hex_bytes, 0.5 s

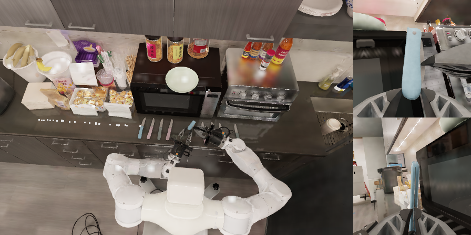R 131 1052 535, -90 -17 40, 38 15 91, 1. L 97 1082 536, 44 -44 78, 90 19 -40, 20. Camera 1216, 2 87 50, 100 -2 0

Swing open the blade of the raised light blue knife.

81A8188087F18037FDFFF8037FE8048038017FB6BD
